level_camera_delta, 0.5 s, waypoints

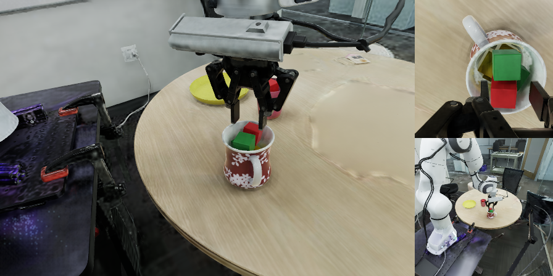R 48 246 364, 0 100 0, -86 0 51, 45. Camera 375, -5 61 79, 100 9 0

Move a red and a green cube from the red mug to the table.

R500533500500496501501
